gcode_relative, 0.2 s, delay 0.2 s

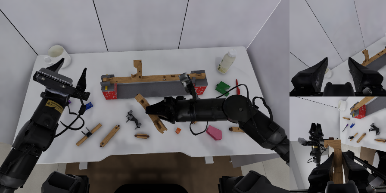R 190 12 344, 12 91 -39, 0 -40 -92, 20. L 305 243 393, 98 -16 -14, -21 -87 -45, 59. Camera -5 23 834, 44 2 -90, 1 -100 -2

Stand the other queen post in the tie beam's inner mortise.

T1 G91 G1 X7.8 Y-2.7 Z-10.8 A-4.4 B-6.1 C3.1 S0.0
T2 G91 G1 X-7.3 Y9.5 Z-22.2 A-2.5 B6.7 C3.0 S60.2
